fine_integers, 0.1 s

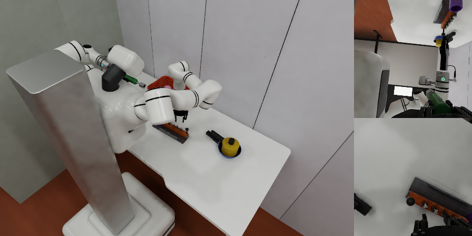R 305 -87 115, 0 0 -100, -51 86 0, 36. L 217 177 322, 2 -99 -11, 99 3 -10, 28. Camera -392 -618 1027, 55 43 -72, 62 -79 0
30502,-8697,11509,8318,-30285,-54,3606,21665,17671,32185,12231,13817,-12131,2807

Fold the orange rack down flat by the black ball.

30643,-10467,12004,5927,-30843,-49,3621,21680,17668,32207,12234,13825,-12126,55
